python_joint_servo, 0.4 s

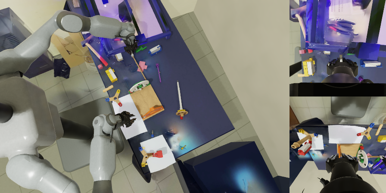R joints 29 38 -81 123 -46 10 -66, 467 -129 174, 49 5 -87, -11 99 -1, 18. L joints -32 -64 121 -47 125 -6 -52, 609 339 49, 1 0 -100, 99 12 1, 14. Camera 461 -308 1344, 9 23 -97, 93 -36 0
right.servo_j([0.514, 0.662, -1.413, 2.138, -0.797, 0.181, -1.148])
right.gripper.move(0.018)
left.servo_j([-0.564, -1.123, 2.107, -0.815, 2.182, -0.100, -0.916])
left.gripper.move(0.014)

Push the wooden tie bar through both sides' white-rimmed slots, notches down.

left.servo_j([-0.566, -1.133, 2.108, -0.819, 2.186, -0.108, -0.911])
left.gripper.move(0.000)
